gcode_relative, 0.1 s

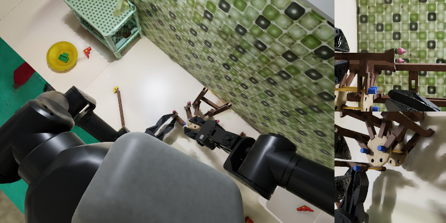R 259 12 152, -5 50 -87, -99 -13 -2, 25. L 250 83 73, 100 -5 0, -5 -100 -1, 12. Camera 160 37 851, 11 10 -99, 67 -74 0

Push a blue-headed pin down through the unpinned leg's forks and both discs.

T1 G91 G1 X-0.4 Y1.5 Z-6.3 A0.0 B0.7 C-0.1 S23.3
T2 G91 G1 X0.0 Y0.0 Z0.0 A0.0 B0.0 C0.0 S0.0
